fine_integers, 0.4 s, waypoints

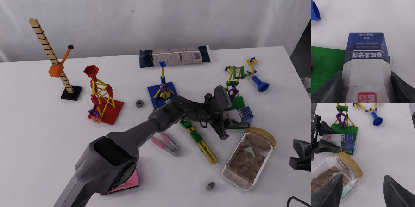R 229 -325 200, 78 5 -63, 6 -100 0, 46. L 409 -231 28, 13 -86 -50, -99 -14 -1, 45. Camera 3 5 707, 58 1 -82, -4 -100 -4
22870,-32539,20024,-28096,-858,-13386,4632,40933,-23109,2762,17110,-14916,9971,4479

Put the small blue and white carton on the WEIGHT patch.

23099,-32648,20472,-28018,-749,-13668,4604,41168,-22953,2885,17082,-14831,9925,6052
